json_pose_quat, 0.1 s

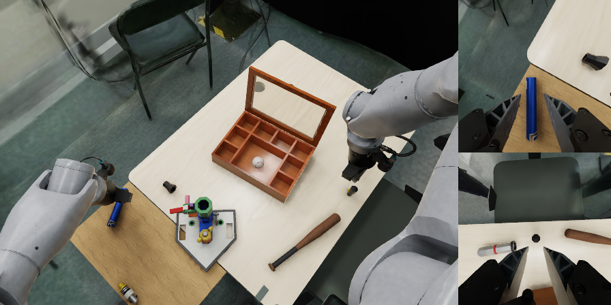R 228 -496 106, -25 -7 -97, -29 96 0, 24. L 521 107 38, 19 -17 -97, -65 -76 1, 40. Camera 91 -19 902, 41 -23 -88, -48 -88 0
{"right": {"position": [0.228, -0.496, 0.106], "rotation": [0.130, 0.146, -0.981, 0.018], "gripper": 0.024}, "left": {"position": [0.521, 0.107, 0.038], "rotation": [0.049, 0.930, -0.343, 0.119], "gripper": 0.040}}

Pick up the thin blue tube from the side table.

{"right": {"gripper": 0.025}, "left": {"position": [0.524, 0.107, 0.030], "rotation": [0.046, 0.930, -0.343, 0.119], "gripper": 0.039}}
